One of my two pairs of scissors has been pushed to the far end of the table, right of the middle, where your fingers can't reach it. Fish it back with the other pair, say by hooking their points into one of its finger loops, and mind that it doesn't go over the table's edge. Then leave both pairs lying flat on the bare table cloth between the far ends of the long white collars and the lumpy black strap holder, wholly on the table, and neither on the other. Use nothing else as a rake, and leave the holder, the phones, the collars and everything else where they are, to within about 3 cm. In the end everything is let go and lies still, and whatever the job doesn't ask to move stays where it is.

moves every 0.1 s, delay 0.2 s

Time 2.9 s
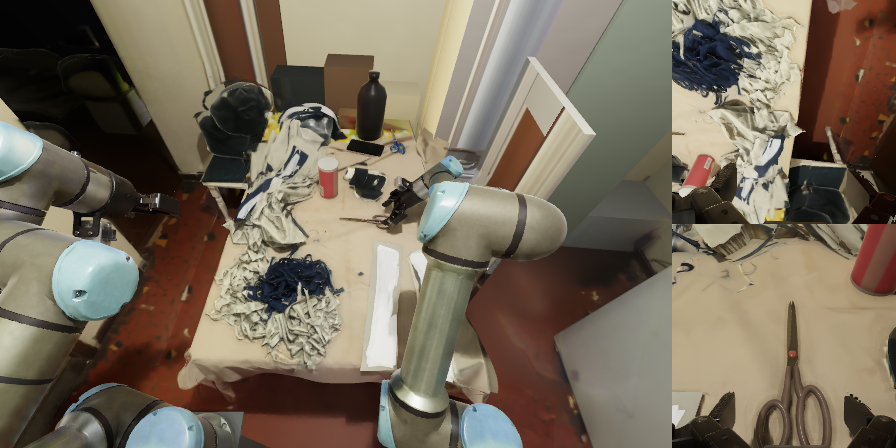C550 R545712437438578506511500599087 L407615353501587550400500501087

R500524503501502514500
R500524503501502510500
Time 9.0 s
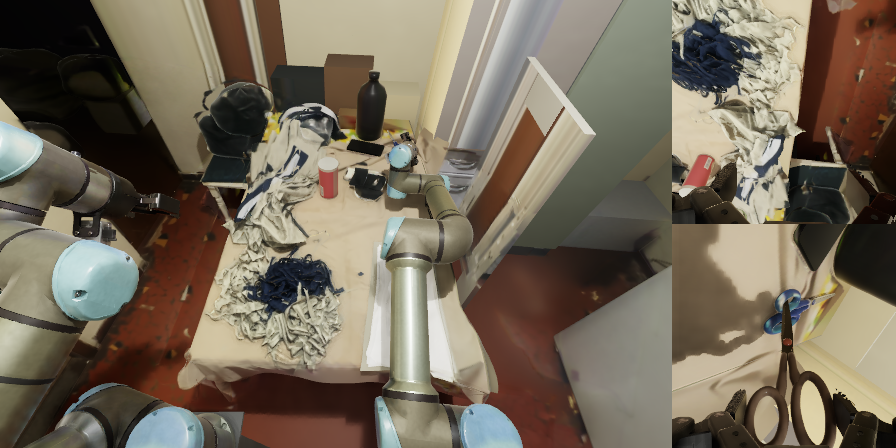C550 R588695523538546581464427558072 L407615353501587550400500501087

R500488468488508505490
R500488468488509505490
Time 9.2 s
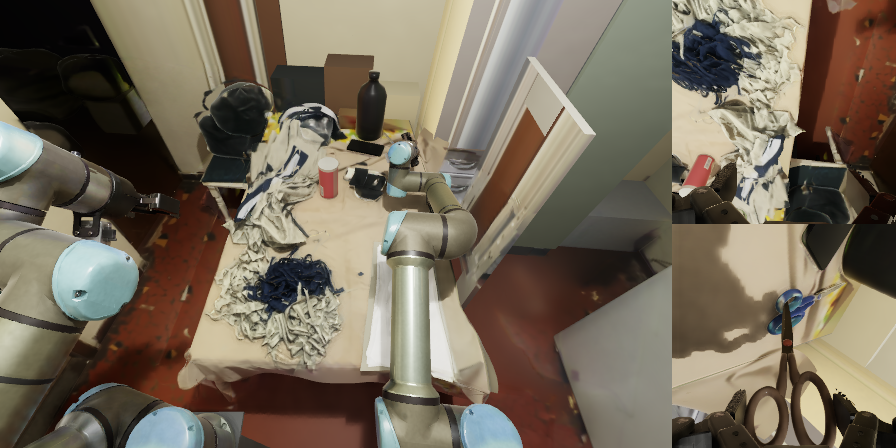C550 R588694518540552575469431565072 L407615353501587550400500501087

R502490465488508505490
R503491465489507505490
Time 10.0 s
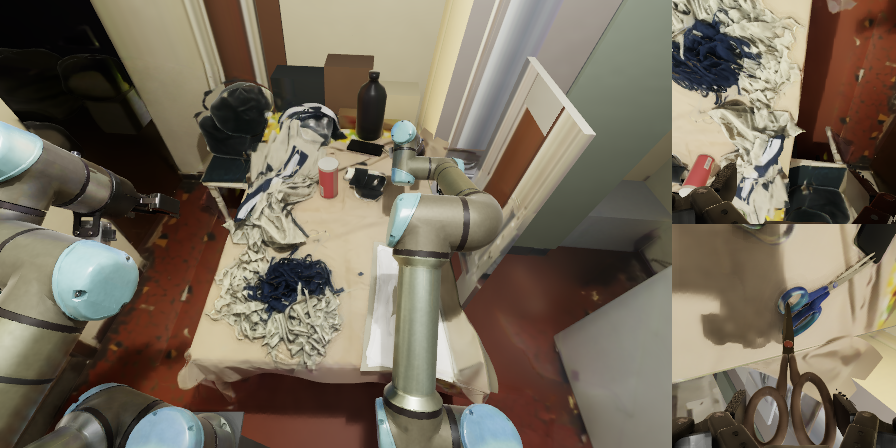C550 R590689490542575551489448585072 L407615353501587550400500501087

R509498460495501505490
R509498461495501505490
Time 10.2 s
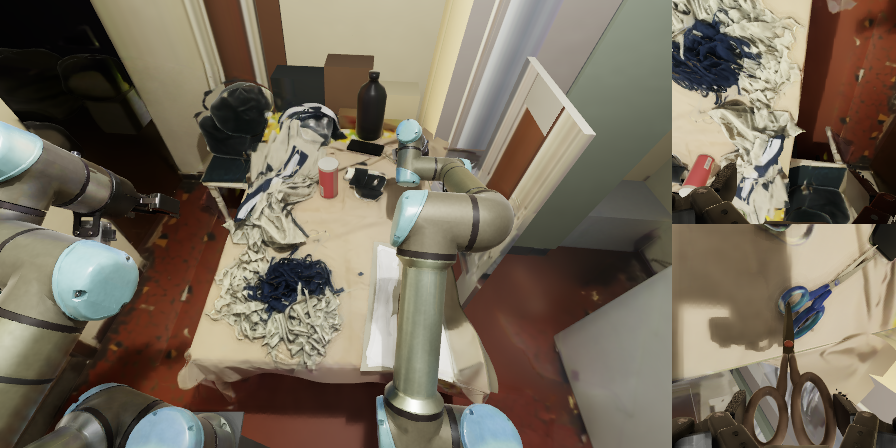C550 R592689483540578547492451587072 L407615353501587550400500501087

R509498465496500505490
R508498468497500504490
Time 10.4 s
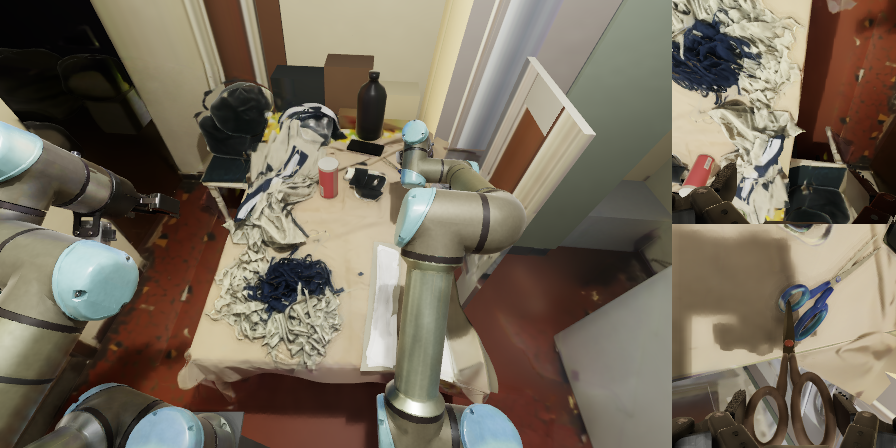C550 R593689476538581545494454588072 L407615353501587550400500501087

R506499477498500503490
R504498485
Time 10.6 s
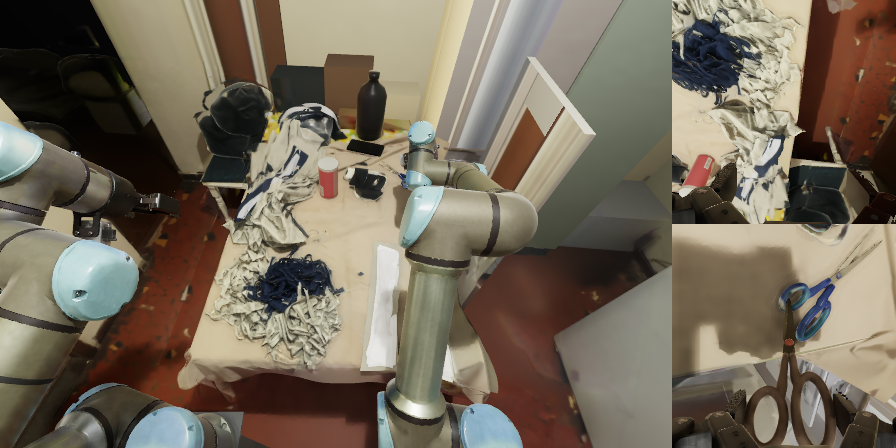C550 R595689469535583543495456590072 L407615353501587550400500501087

R502498494
R500498497
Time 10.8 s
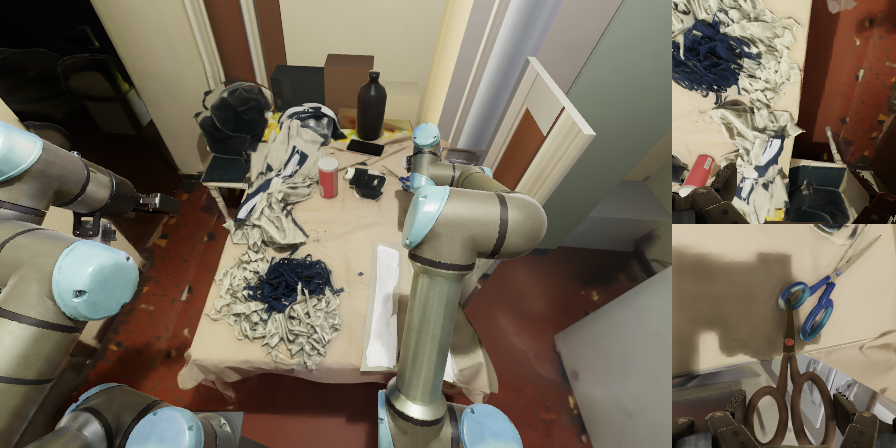C550 R596689466534584542496457590072 L407615353501587550400500501087

R499498500
R499498500
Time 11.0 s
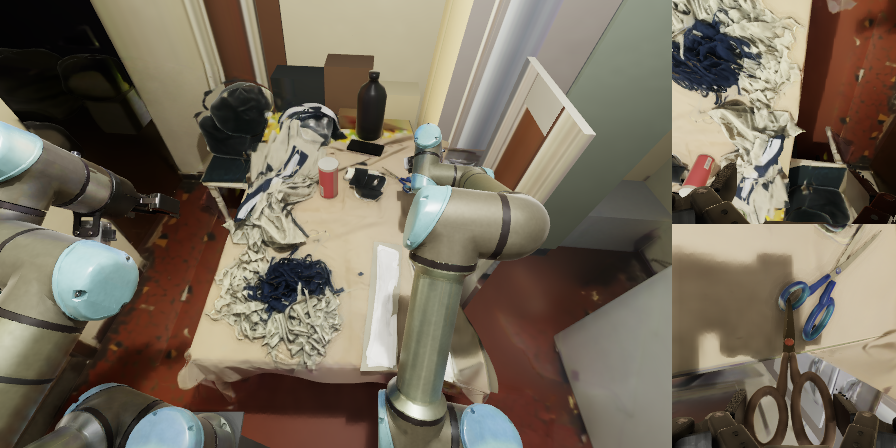C550 R596689466534584542496457590072 L407615353501587550400500501087

R499498500
R500498500
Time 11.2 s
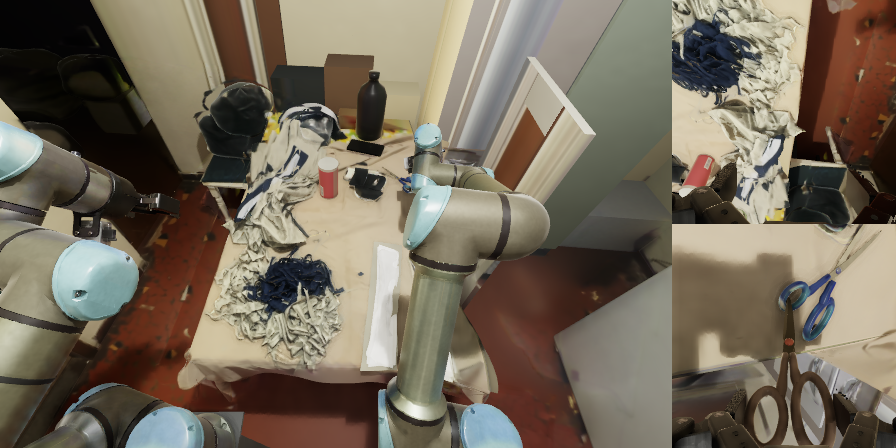C550 R596688466534584542496457590072 L407615353501587550400500501087

hold
hold
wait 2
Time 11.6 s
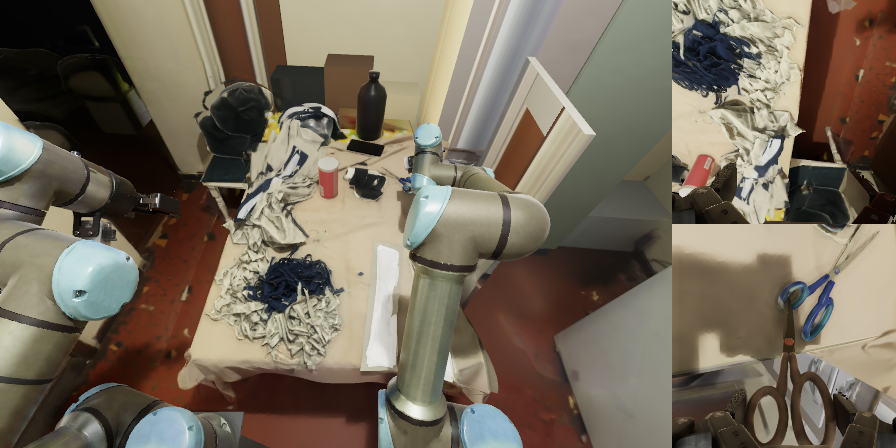C550 R596688466534584542496456590072 L407615353501587550400500501087

R499496501
R498492501
R494485500499499502490
R491480498498498504490
R482483491494495511490
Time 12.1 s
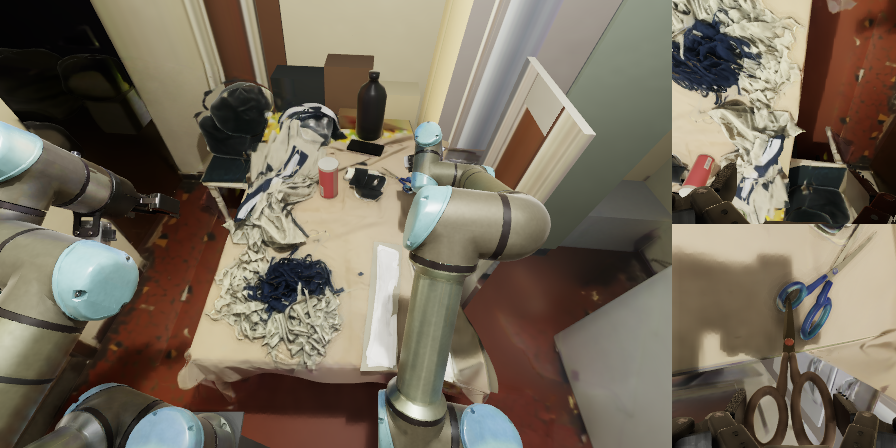C550 R595686466534584542496457590072 L407615353501587550400500501087

R476488485491494516490
R467498479488491522490
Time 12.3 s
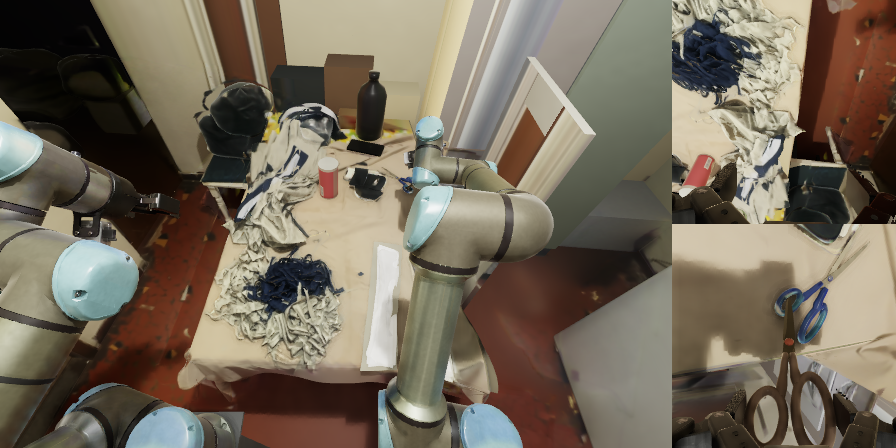C550 R592682465529587540496459591072 L407615353501587550400500501087

R464504478487490524490
R461512477487489525490
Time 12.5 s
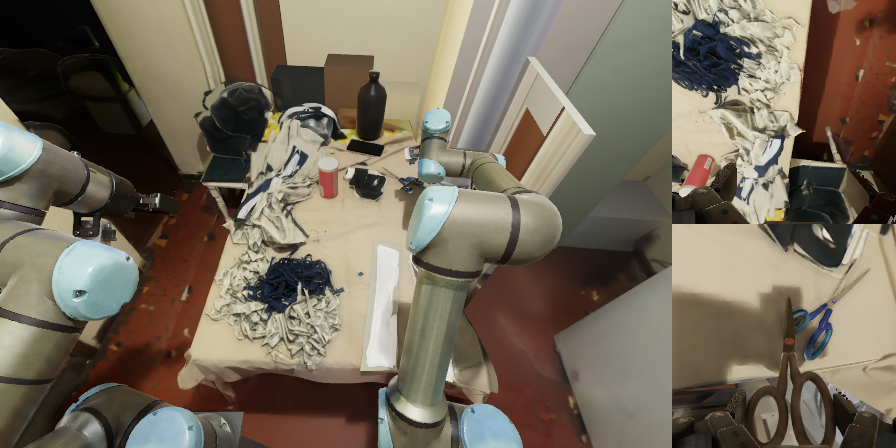C550 R586681461514593535497465594072 L407615353501587550400500501087

R459514478487490525490
R461523482486490525490
